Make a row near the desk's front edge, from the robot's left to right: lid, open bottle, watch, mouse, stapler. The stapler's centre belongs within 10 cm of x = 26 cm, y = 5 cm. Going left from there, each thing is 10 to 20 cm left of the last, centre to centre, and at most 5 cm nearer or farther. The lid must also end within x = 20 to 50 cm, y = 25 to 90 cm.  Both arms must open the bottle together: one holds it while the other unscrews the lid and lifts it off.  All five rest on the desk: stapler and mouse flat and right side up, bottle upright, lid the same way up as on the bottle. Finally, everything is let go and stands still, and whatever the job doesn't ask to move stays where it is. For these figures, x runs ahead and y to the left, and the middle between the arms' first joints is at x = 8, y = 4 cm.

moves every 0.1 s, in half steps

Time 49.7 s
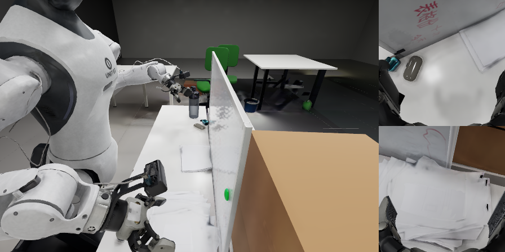C530 R492599313581557518523498403121e366580310 L503597507572558463454501411120e382573509

L512524512500486502500
L523550525502470504500
L525556521500464504500
L524550515498466504500
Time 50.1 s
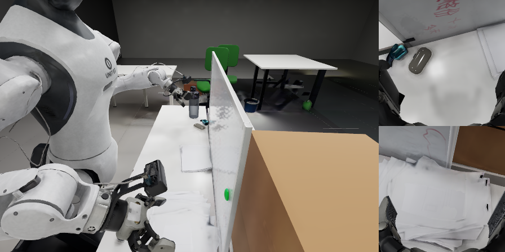C530 R492599313581557518523498403121e366580310 L507607512577561480474501404120e383577504

L524546513498466504500
L524544515500466504500
L522542513498466504500
L522542513498466504500
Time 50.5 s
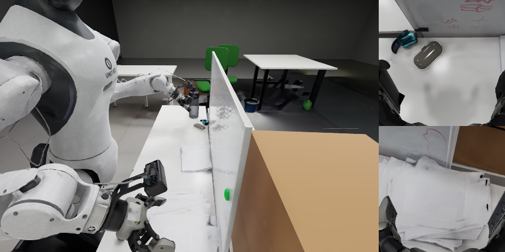C530 R492599313581557518523498403121e366580310 L511616517577564501500501400120e386583496

L522544513498466506500
L522544513498466506500
L522542513496466504500
L522544513496466504500
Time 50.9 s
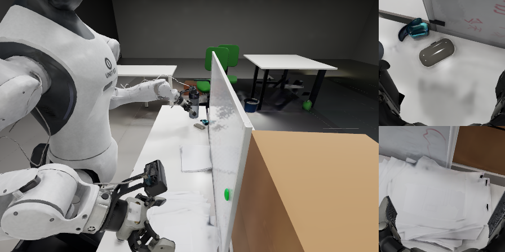C530 R492599313581557518523498403121e366580310 L515625522572567520526501403120e393588490

L522544513496466504500
L524546513496466504500
L524546513496468504500
L522540511496472504500
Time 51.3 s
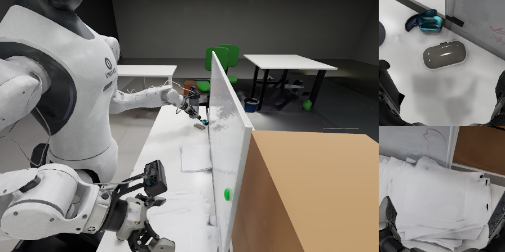C530 R492599313581557518523498403121e366580310 L519634527563569536549501413120e402592484

L518530507498478504500
L516524504498484502500
L514522504498488500500
L510520506498490500500
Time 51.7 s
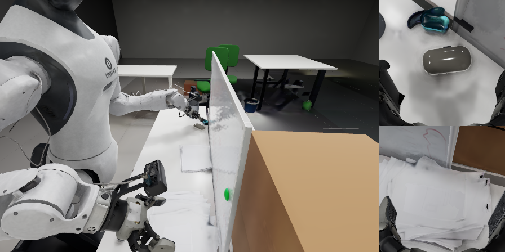C530 R492599313581557518523498403121e366580310 L521639529557570542559501419120e408593481

L508516504498492502500
L508512502498492502500
L508512500498494500500
L506512500498494500500
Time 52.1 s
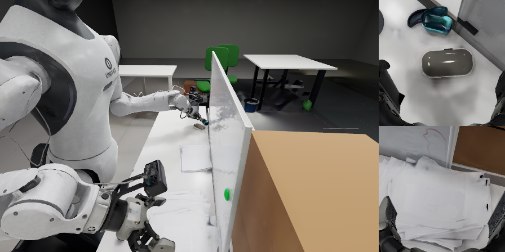C530 R492599313581557518523498403121e366580310 L522642530554571544563500422120e411593480

L504512502500492502500
L506508502500494500500
L506506498
hold
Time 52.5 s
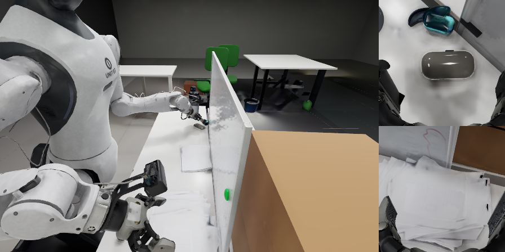C530 R492599313581557518523498403121e366580310 L523643530553571546565501424120e413594479

hold
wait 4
L502522500
L504540498
L500542496
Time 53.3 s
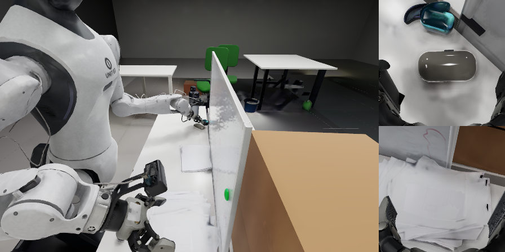C530 R492599313581557518523498403121e366580310 L523648530553571546566500424120e414594478

L504532500
L506526502
L504524502
L502520502
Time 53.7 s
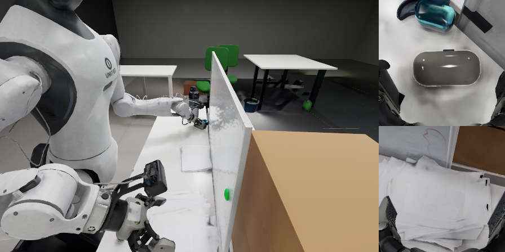C530 R492599313581557518523498403121e366580310 L524653531553571546565500424120e416594478

L502516502
L502512502
L502512502
L504512502
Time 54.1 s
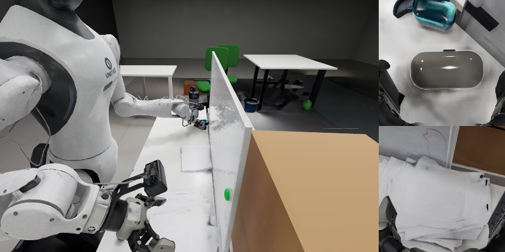C530 R492599313581557518523498403121e366580310 L525656531553571546565500424120e417593478

L504512502
L502506502
hold
hold
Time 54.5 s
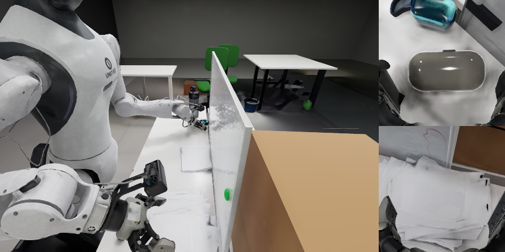C530 R492599313581557518523498403121e366580310 L525657531553572546565500424120e418593478

hold
hold
L500500502500498500460
L500500500500498500460
L500500500500500500468
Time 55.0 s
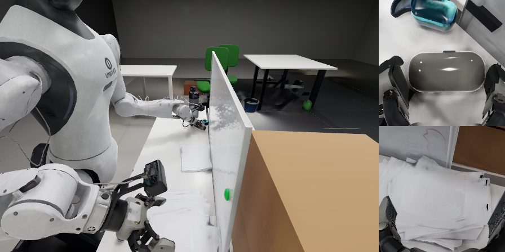C530 R492599313581557518523498403121e366580310 L525657531553571546566500425095e418593478

L500502500500500500481
L500502500500500500481
L498502500500500500481
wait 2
L488472496
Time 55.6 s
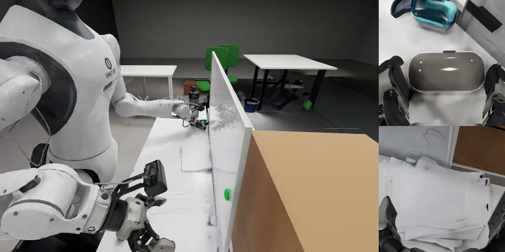C530 R492599313581557518523498403121e366580310 L525657531553572546566500425095e417593478

L476442491
L469440475500508500490
L465456457500516500490
L459466447502520500490
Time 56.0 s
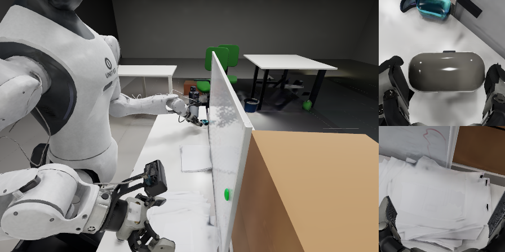C530 R492599313581557518523498403121e366580310 L518647525555572542560500420095e407594478

L473476465502514500490
L473486461500516500490
L468488445500520500490
L458492435500524500490
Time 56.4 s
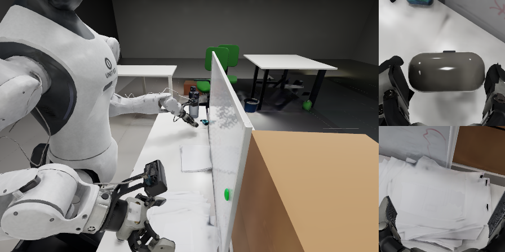C530 R492599313581557518523498403121e366580310 L512643516561572535550500413095e397593477

L471496453500516500490
L471498455500516500490
L470496441500524500490
L462500433500528500490
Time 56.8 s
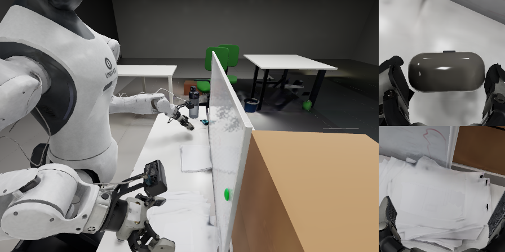C530 R492599313581557518523498403121e366580310 L506643505565572525536500407095e387590477

L475500457500516500490
L473500459500516502490
L470496443500524500490
L464500437500526500490
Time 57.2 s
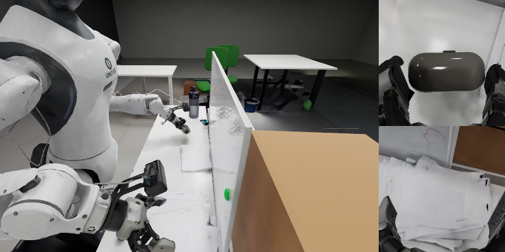C530 R492599313581557518523498403121e366580310 L501642495568572515522500403095e379587478

L464500437500528500490
L462500435500530500490
L464500441502526500490
L464500441502526502490
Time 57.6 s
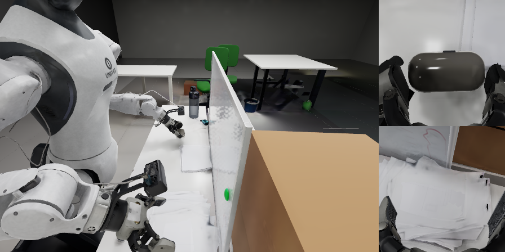C530 R492599313581557518523498403121e366580310 L493642482570572502503500400095e371582480

L464500435500530500490
L468500441500526500490
L464502443500526502490
L464498435500530500490
